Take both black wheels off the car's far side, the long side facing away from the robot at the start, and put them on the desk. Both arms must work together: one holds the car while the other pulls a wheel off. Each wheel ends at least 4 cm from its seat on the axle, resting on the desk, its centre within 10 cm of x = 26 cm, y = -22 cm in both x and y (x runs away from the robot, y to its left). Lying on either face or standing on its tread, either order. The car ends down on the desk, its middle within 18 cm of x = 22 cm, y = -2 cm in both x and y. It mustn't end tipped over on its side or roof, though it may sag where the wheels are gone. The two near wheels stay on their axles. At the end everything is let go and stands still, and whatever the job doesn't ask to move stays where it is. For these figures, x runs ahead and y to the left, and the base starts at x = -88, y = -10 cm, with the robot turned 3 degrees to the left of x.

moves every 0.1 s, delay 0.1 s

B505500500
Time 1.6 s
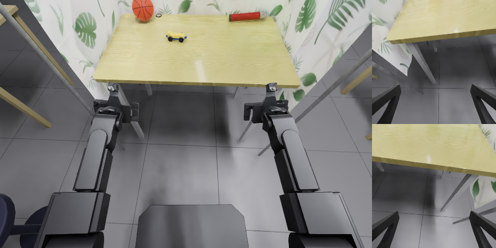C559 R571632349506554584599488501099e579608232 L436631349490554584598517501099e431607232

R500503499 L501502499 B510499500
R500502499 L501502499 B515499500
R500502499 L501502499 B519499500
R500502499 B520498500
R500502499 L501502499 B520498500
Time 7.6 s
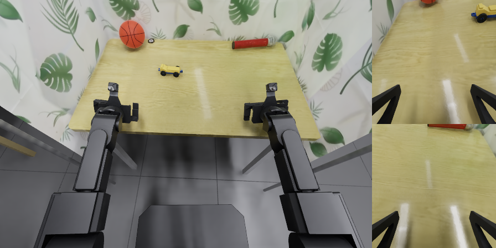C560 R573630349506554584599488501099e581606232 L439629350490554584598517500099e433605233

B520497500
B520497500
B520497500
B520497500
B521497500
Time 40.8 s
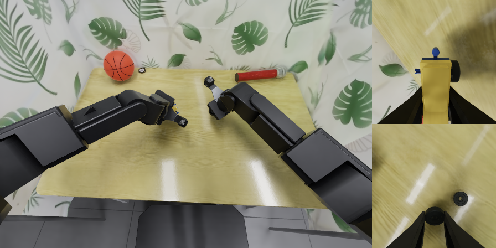C559 R527635344475591533578499562025e592591270 L481629347510577563451559436030e411571283

R505523495497502499490 L499502509484491497490
R501514496 L498504508483491497490
R501509495 L497504509484491498490
R500506495 L498504508484491498490
R500505495 L499504507483491497490e519501511
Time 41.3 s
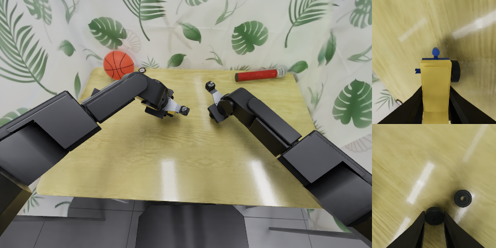C559 R528640344476592532580500560025e591592269 L480633347506594534465534413030e419572288

R500505495 L498505507483491497490
R500505495 L499505506482490497490
R500504496 L497507506483491498490
R500502498 L498508507485491498490
L499509505489493498490
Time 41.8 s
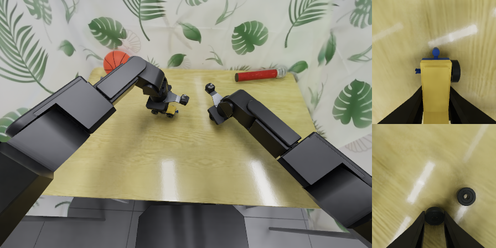C559 R528642343476592532580500560025e591592269 L479637347508600505479507402030e426571293

L499509504494496499490
L500506503497498500490
L500505503498499501490e505489509
L503502504e504489510
L501501504
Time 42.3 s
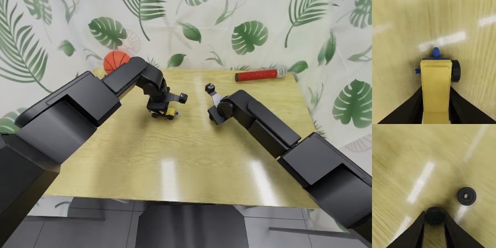C559 R528642343476592531580500560025e591592268 L478642347509600498484499401030e430568296

L501503504
L501504503
L503501502
L504498503
L503498503
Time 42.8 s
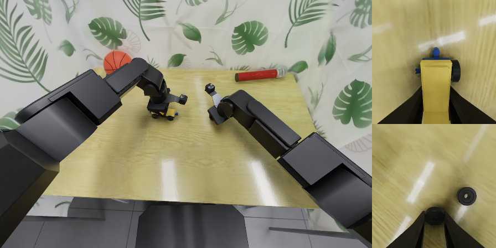C559 R528642343476592531580500560025e591592268 L478643348509600498484500401030e431567297

L503498503
L502498503
L503498503
L502498502
L501499501
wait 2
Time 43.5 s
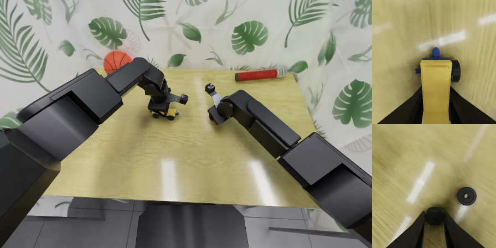C559 R528642343476592531580500560025e591592268 L479643348509600498484500401030e431567297

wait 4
R500500501500500500522 L500499500500500500536
R500500500500500500522 L500500500500500500536
R500500500500500500520 L500500500500500499532
L500499500500500499512
R500494500 L498494501
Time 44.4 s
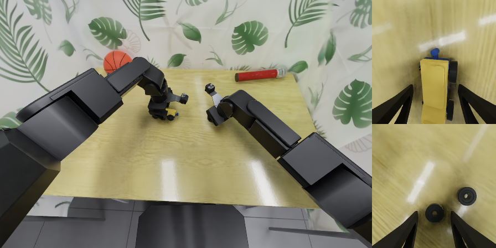C559 R528642343476592531580500560045e591592268 L479643348510600498484500401065e431567297

R500489500 L498489500
R499476502 L501476501
R498464503 L498468502e485491500
R499460504503500501500 L493465504e482488501
R499460506504500502500 L489466504
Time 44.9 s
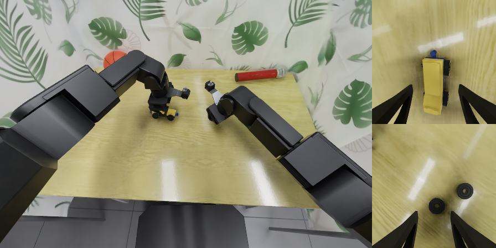C559 R527634341478593529580501559045e591592269 L479632348509600498484500401065e429565297

R501470506503499501500 L494475501
R504480505 L497484500
R506489504 L497492500
R506493504e510493504 L496497501e495493502
R507494504e510493504 L496499500e496494502
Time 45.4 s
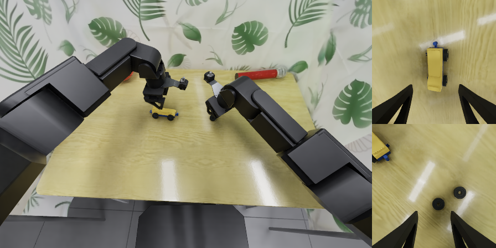C559 R526627342476592530580502559045e591591270 L479624349510600499483500401065e425562298

R508494504 L495499499
R507495502 L496499499
R506495502 L497501499
R505496502 L497501499
R502497502 L498501499
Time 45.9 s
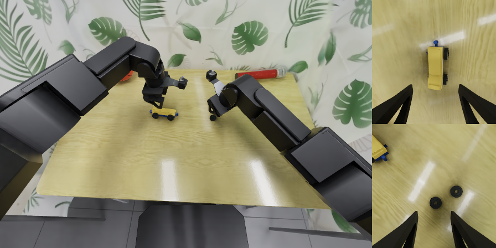C559 R528626343477592531580500560045e593590271 L478624349509600499483501401065e424561298

hold
hold
hold
hold
hold
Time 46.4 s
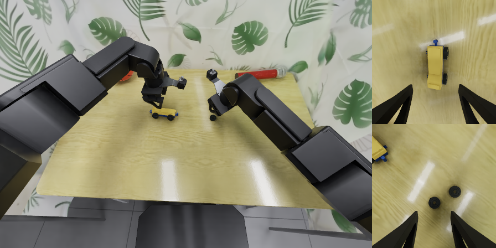C559 R528626343477592531580500560045e593590271 L477624349509600499483501401065e424561298

hold
hold
hold
hold
hold
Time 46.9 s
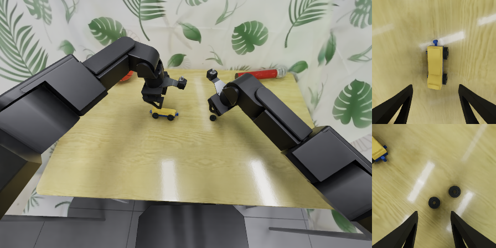C559 R528626343477592531580500560045e593590271 L478624349510600499483501401065e424561298

hold
hold
hold
hold
hold
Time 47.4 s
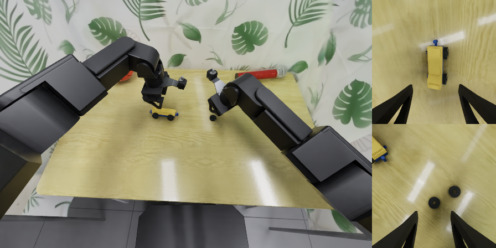C559 R528626343477592531580500560045e593590271 L477624349510600499483501401065e424561298

done
